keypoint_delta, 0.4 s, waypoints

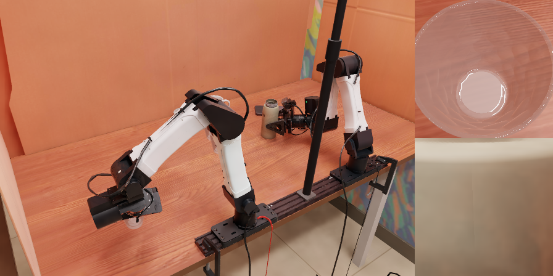R 267 710 1301, -95 16 28, 29 2 96, 91. L -206 667 732, -22 72 66, 94 -1 33, 91. Camera 782, 0 52 85, 100 0 0

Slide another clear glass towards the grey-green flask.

R500500500498500496501500504 L491603515487428551479430547
